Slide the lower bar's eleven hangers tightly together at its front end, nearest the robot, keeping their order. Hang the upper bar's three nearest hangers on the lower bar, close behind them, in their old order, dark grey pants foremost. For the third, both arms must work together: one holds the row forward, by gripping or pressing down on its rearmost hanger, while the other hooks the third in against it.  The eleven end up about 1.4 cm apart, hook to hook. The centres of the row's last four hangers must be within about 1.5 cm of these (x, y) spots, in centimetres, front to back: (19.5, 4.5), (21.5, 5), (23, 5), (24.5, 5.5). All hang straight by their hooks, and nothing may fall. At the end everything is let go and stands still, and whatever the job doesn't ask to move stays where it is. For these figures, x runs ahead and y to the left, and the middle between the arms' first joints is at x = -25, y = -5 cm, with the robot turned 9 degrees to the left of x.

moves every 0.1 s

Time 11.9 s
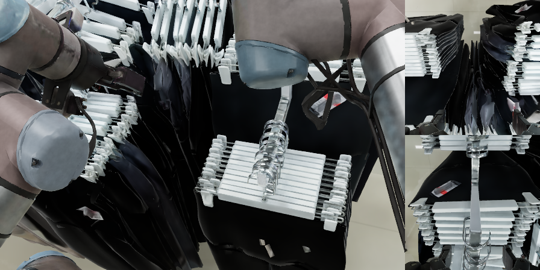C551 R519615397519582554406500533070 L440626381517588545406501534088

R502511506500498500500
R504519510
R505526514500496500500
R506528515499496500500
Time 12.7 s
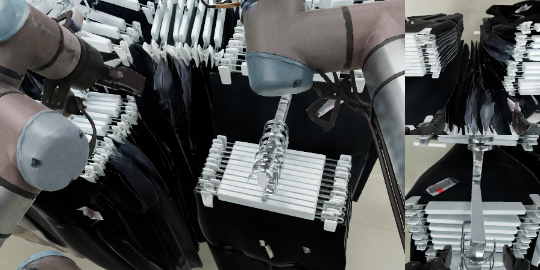C551 R521623402517582555404500529070 L440626381517588545406501534088

R502509504
R501506502500499500474
R500504501500499500474
R500503501500500500474
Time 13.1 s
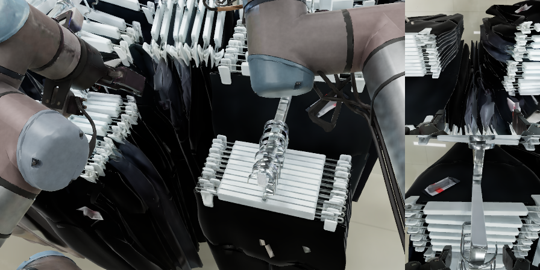C551 R521625402516582555404500528064 L440626381517588545406501534088

R500502501
R500501501500500500487
R500501500500500500491
R500501500500500500490
R500501500500500500490
R501496500
R502490500499501500490
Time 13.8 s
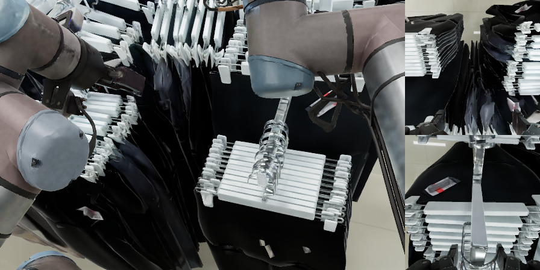C551 R521625402516582555404500528054 L440626381517588545406501534088

R504483501499503500490
R506476501500504500490
R508474501501504500490
R508475501501504500490
